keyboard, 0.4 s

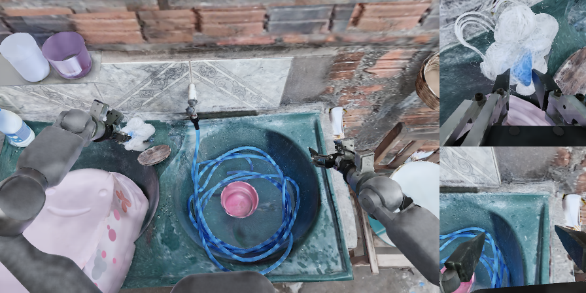R 320 981 499, -24 58 78, 96 2 28, 88. L -358 1062 583, 19 90 39, 90 0 -44, 28. Camera 1124, -1 89 45, 100 2 0

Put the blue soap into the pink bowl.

L> d2 r21 s6 x7
